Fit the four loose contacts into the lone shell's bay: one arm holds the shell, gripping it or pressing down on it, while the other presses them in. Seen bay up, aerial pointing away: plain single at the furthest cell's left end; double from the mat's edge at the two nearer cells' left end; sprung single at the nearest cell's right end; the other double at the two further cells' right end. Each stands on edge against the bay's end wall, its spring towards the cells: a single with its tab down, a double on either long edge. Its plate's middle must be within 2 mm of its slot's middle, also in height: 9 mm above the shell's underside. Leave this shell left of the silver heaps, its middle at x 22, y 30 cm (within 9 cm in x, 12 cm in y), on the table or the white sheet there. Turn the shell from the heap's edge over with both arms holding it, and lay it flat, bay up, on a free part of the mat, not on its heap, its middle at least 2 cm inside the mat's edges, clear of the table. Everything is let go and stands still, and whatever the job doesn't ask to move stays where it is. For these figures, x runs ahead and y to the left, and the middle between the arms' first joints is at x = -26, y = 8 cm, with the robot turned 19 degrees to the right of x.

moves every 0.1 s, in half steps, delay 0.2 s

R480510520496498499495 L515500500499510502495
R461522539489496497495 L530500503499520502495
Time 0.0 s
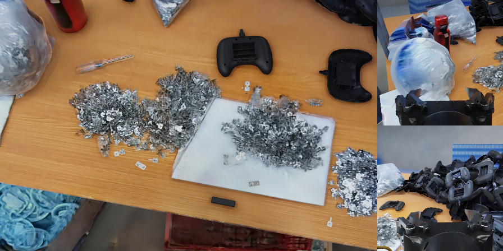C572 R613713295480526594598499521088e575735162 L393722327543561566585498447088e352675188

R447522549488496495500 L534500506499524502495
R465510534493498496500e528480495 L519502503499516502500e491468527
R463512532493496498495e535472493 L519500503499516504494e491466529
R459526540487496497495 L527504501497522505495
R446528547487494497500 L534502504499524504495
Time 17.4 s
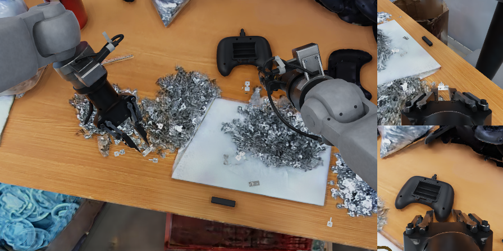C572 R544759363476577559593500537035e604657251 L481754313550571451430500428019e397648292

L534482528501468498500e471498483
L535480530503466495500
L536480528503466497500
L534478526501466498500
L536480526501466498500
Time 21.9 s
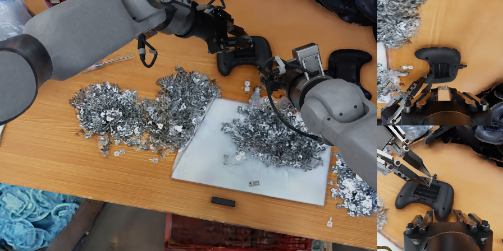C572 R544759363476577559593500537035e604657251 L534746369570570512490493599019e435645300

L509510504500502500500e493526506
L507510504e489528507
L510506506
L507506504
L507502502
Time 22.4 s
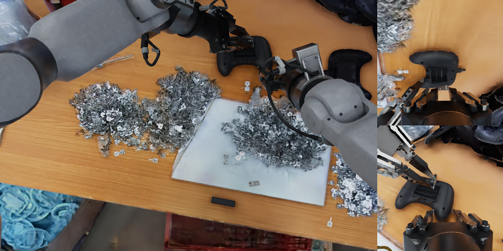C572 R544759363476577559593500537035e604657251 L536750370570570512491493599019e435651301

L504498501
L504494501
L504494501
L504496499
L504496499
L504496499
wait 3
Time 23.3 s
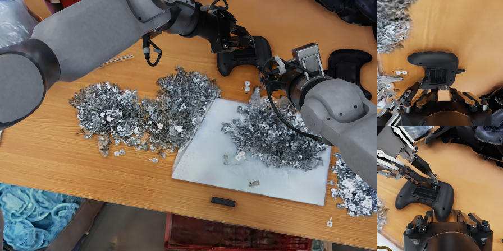C572 R544759363476577559593500537035e604657251 L536751371570570512490493599019e436653301

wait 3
L501506502502502499500
L502512501504504499500
L502518499504506499500
L499520498e491526504
L498520501e486528504
L502516501
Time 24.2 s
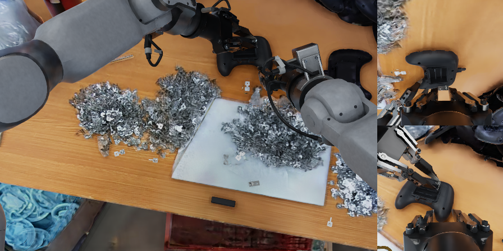C572 R544759363476577559593500537035e604657251 L537752370571569511493491599019e437654302

L502512499
L498508501
hold
hold
hold
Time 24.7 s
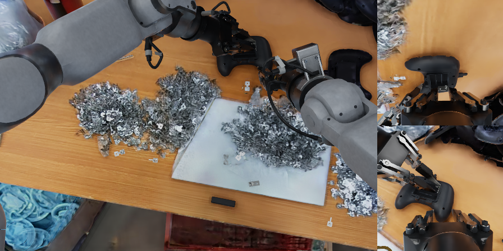C572 R544759363476577559593500537035e604657251 L538754371571569511493491599019e435658302

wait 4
L499500498
L501500498
hold
Le492506500
Le492506500
hold
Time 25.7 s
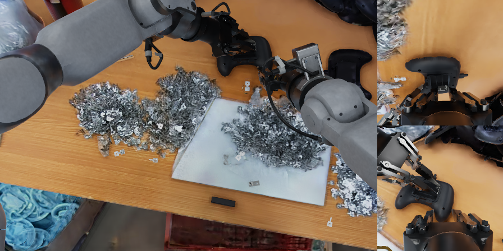C572 R544759363476577559593500537035e604657251 L538755370571569511494491599019e435658302

hold
hold
hold
hold
hold
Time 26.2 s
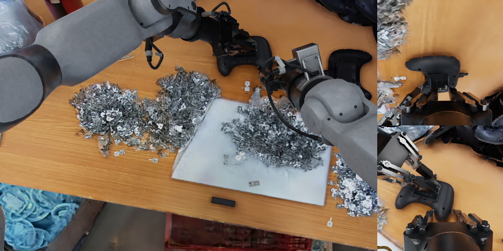C572 R544759363476577559593500537035e604657251 L538755370571569511493491599019e435658302

hold
L500502500
L498504501
L498510501
L500512500
L500510500e490520501
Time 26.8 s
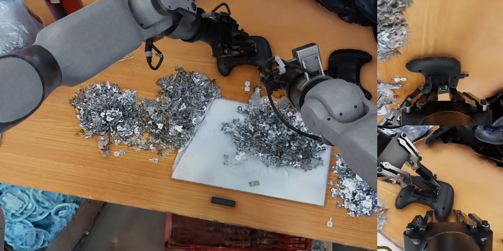C572 R544759363476577559593500537035e604657251 L538755370571569511493491599019e434659302

L500512500e488522501
L500514500
L500512500
L498510501
L498510501
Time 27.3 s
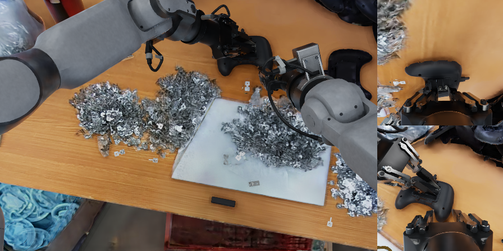C572 R544759363476577559593500537035e604657251 L538757370572569511493491599019e433662302

L498510499
L498510499
L498510499
L498510499
L498510499
L498510499
L498510499
L498510499
L498510499
L498510499
L498510499
L496506499500500500505
L496500499
L496502499500500500514
L496502499501500502506
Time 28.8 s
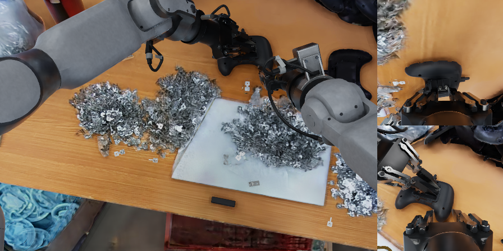C572 R544759363476577560593500537035e604657251 L538757370572568511494491599019e433663302

L496502501
L497502505
L497502505
L497502505
L497502503
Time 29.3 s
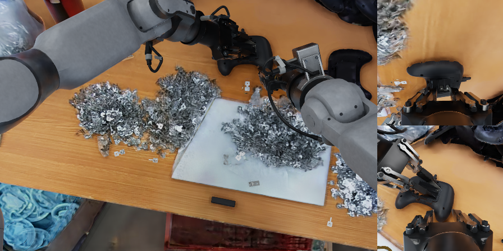C572 R544759363476577559593500537035e604657251 L538757370572569511494491599024e432662302

L497502503
L497502503
L497502503
L497502503
L497502503
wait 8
L492502502
L486502502
L482502501
L479502499
R504500501 L482492501
R507500502 L484482502e475494498
R509500504 L486454504e470480497
R509500504 L492430502
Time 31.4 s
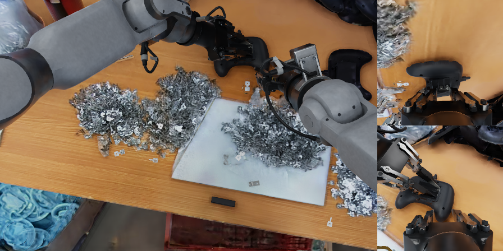C572 R542759362475577559592501538035e604657251 L535757369572569510494491599023e430660302

L487438474500502506500
L475462444498504515500
L467478430497506519500
L479484450497506513500
L479482452497506513500
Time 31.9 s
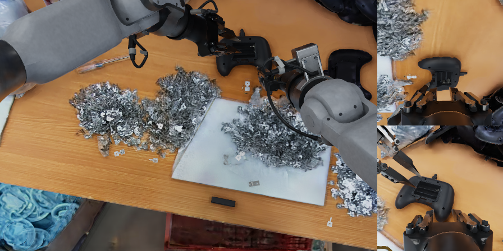C572 R543759363476577559593500537035e604657251 L528747365564576511494491599024e423650300

L466484443497506519500
L464478435497506519500
L482482453499504513500
L477488452499504513500
L468490440497506519500
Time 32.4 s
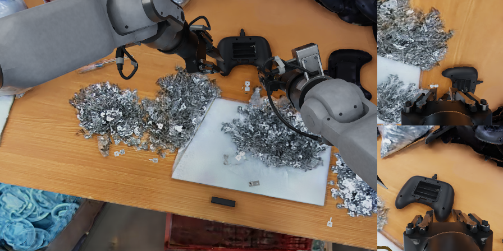C572 R543759363476577559593500537035e604657251 L519744353552585508498492600024e419638296

L464486433497506521500
L481486451497504513500
L479496450497504513500
L466502441496504517500
L463502431496506517500
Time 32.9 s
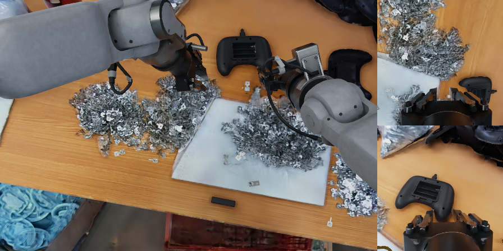C572 R543759363476577559593500537035e604657251 L510743342537593506502493600024e418629292

L479500452499506511500
L477506452499504511500e518464483
L466512443498504515500e524458479
L460516434496506517500
L475510453497502511500
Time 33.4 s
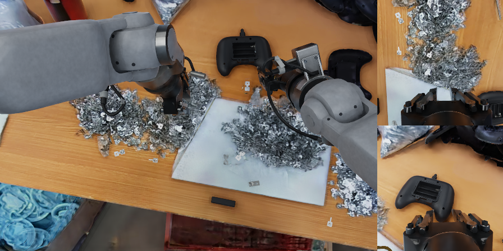C572 R543759363476577559593500537035e604657251 L501745330524597505505494600024e419621288

L477510450497502511500e523472486
L471512444498504515500e532466481
L468514442498506515500
L475512451497504511500
L488506470495502505500
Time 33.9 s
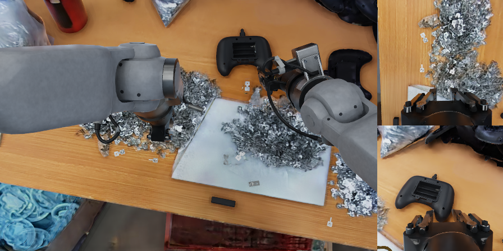C572 R543759363476577559593500537035e604657251 L492749318511599503508496600024e424614285

L494510477497502505500e525486493
L494514479e529488492
L492514475497502505500
L493512479
L497510480499500502500
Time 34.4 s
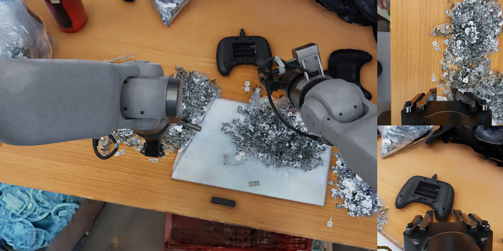C572 R543759363476577559593500537035e604657251 L488752312504600502509497600024e429612283

L497512480
L498512478497502503500
L498510478
L499510480
L500506485
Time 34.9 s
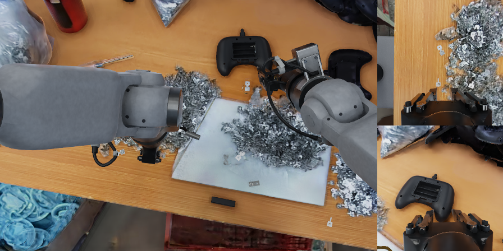C572 R543759363476577559593500537035e604657251 L486754310501600503510497600024e430612283

L503502489e510496497
L506500490e512496497
L504498493
L506498492
L506498490
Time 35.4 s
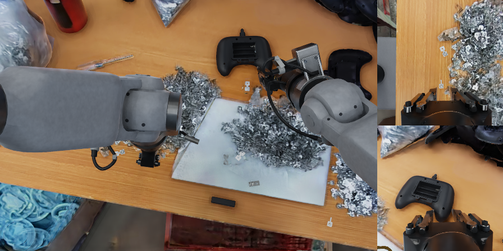C572 R543759363476577559593500537035e604657251 L485756308500600502510498600024e431612283

L504498493
L505498495
L503500497
hold
hold
